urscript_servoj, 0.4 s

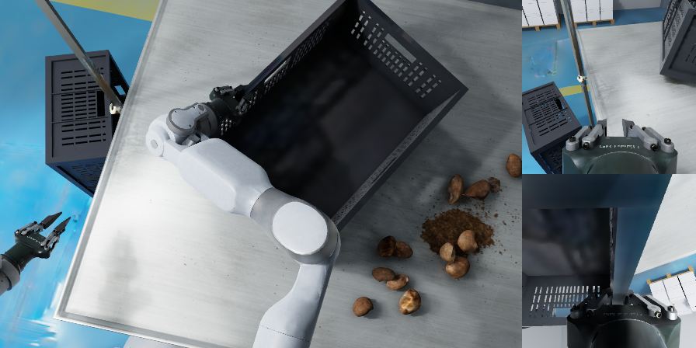R joints -155 -86 103 69 -46 -21 -80, 724 -59 246, 74 -37 -57, 53 83 15, 17. L joints 66 30 37 -140 -78 -29 -20, 337 320 175, 78 -22 -59, -28 -96 -2, 24. Camera 200 -196 1350, 28 6 -96, 20 -98 0
servoj([-2.7056, -1.4964, 1.7997, 1.2040, -0.8010, -0.3733, -1.3969]) # right
rq_move(214) # right
servoj([1.1463, 0.5259, 0.6372, -2.4356, -1.3634, -0.5007, -0.3488]) # left
rq_move(194) # left

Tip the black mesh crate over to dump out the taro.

servoj([-2.7467, -1.5641, 1.6845, 1.1068, -0.7702, -0.3299, -1.3895]) # right
rq_move(255) # right
rq_move(192) # left
